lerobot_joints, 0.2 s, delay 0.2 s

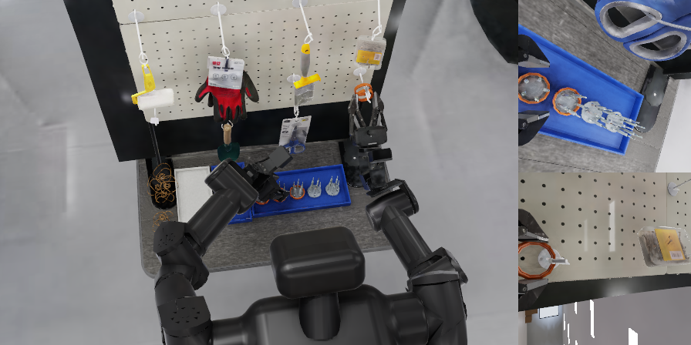R joints -22 -18 25 -63 -16 -45 -18, 618 -252 374, 86 -1 50, -1 -100 0, 43. L joints -50 10 -67 -55 22 36 -30, 544 -29 73, 23 -53 -82, -92 -40 0, 50. Camera -262 144 1761, 45 -6 -89, -14 -99 0
{"right_j1.pos": -21.9, "right_j2.pos": -18.3, "right_j3.pos": 25.2, "right_j4.pos": -62.6, "right_j5.pos": -16.3, "right_j6.pos": -44.6, "right_j7.pos": -17.9, "right_grip.pos": 41, "left_j1.pos": -50.0, "left_j2.pos": 9.6, "left_j3.pos": -66.5, "left_j4.pos": -54.7, "left_j5.pos": 22.3, "left_j6.pos": 36.4, "left_j7.pos": -30.4, "left_grip.pos": 47}

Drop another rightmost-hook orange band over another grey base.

{"right_j1.pos": -21.4, "right_j2.pos": -19.0, "right_j3.pos": 25.1, "right_j4.pos": -64.9, "right_j5.pos": -16.4, "right_j6.pos": -43.0, "right_j7.pos": -18.3, "right_grip.pos": 0, "left_j1.pos": -50.0, "left_j2.pos": 10.3, "left_j3.pos": -66.3, "left_j4.pos": -56.7, "left_j5.pos": 22.5, "left_j6.pos": 37.5, "left_j7.pos": -30.1, "left_grip.pos": 46}
